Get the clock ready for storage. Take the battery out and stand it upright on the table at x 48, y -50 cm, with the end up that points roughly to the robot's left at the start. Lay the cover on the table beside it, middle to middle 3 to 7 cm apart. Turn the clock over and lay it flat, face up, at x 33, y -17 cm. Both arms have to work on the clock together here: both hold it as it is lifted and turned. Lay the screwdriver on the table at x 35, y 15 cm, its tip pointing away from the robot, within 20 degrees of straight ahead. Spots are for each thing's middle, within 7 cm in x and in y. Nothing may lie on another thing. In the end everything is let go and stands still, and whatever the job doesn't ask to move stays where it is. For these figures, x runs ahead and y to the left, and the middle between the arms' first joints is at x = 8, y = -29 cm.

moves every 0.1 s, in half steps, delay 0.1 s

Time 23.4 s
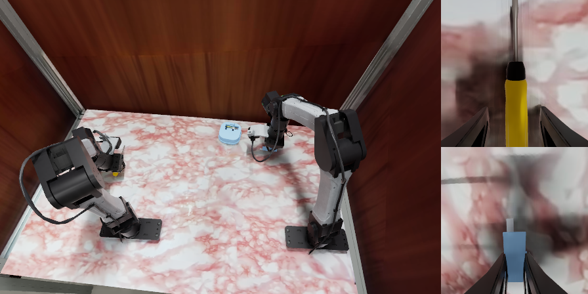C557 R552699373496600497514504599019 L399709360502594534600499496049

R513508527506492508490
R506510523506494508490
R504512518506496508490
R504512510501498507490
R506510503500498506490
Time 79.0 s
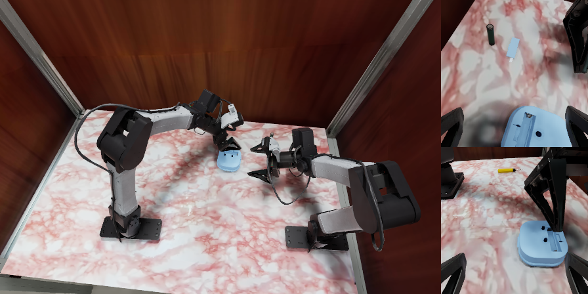C557 R528680348407535514516501599097 L517686376576565501513486402097

L450488471512526470500
L435500464511528469500
L453492474510522476500
L466500475512524473500
L470512476517524466500
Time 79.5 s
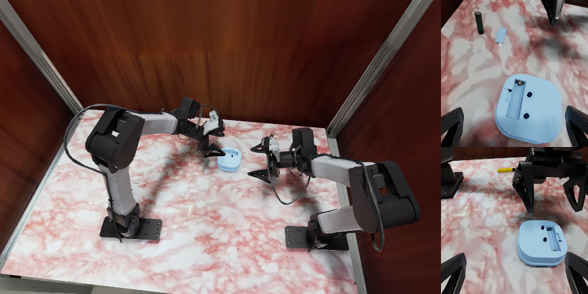C557 R528680348407535514516501599097 L506690372583555494502487401097

L460532472514524466500
L470550473508522469500
L486566475507522470500
R510514515 L496548476503518477500
R523528531 L496522479498512484500
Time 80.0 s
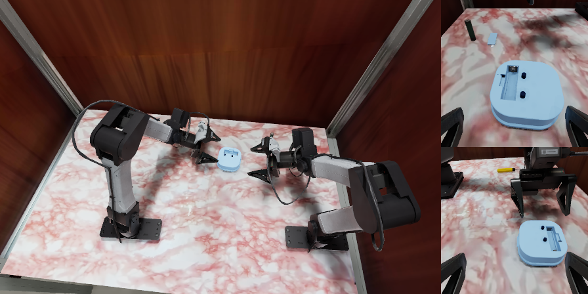C557 R528680348407535514516501599097 L500698370591540490490497401097

R527546549 L498498490501508490500
R525550558504496501500 L500496494501506493500
R515542548506494503500 L499500496500504494500
R493534541509492506500 L499500496500504494500
R478528531509492506500
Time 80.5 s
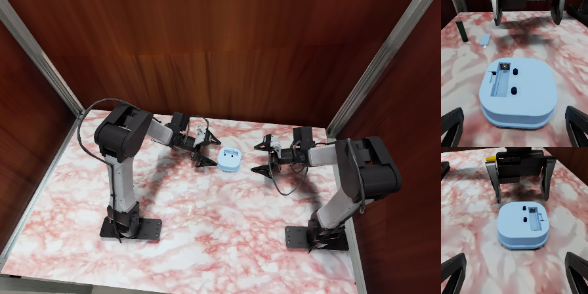C557 R533690358409537516518502598097 L500699368592536486486497401097

R472530523500494506500
R470530513493496504500
R476524507492496503500
R476520504490498502500
R476518504494498500500
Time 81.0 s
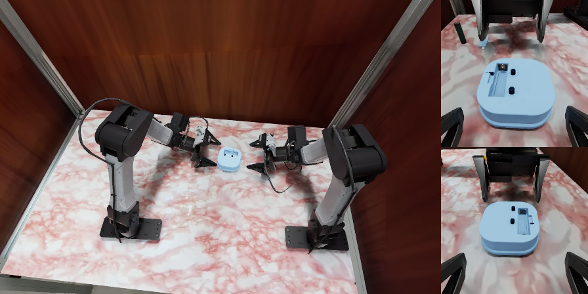C557 R529694363408535516517498599097 L500699368593534485485497401097

R475518503494498500500
R477520503493498499500
R480520503493500499500
R479518504
R482518502493500499500
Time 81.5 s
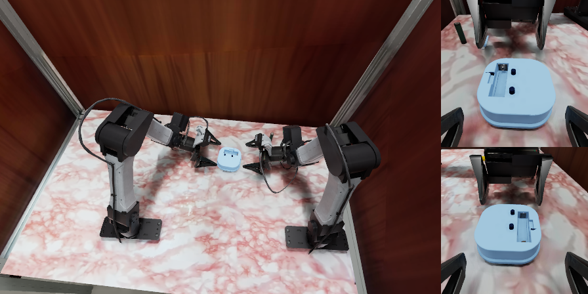C557 R526696364407534516516498599097 L500699368593534485485497401097

R486518500493500499500
R492514500494500500500
R492512500
R493514499494498500500
R494514497493498499500
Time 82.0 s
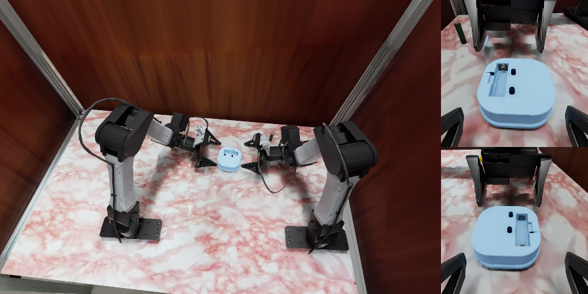C557 R524696364407534516517499599097 L500699368593534485485497401097

R494510497
R496504499
R499504499
hold
hold
